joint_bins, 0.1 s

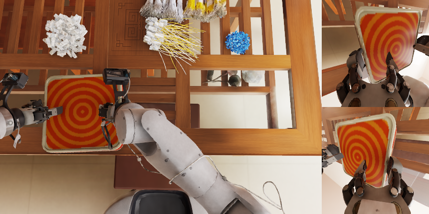R joints -58 -100 42 -79 -58 42 61, 404 168 66, 35 44 -83, 15 -90 -42, 62. L joints 13 -11 16 -97 -20 -3 -25, 394 352 65, 38 -40 -83, -7 -91 41, 62. Camera 234 16 878, 21 0 -98, 2 -100 0

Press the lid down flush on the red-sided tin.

128 128 128 128 128 128 128 127 128 128 128 128 129 128 129 128
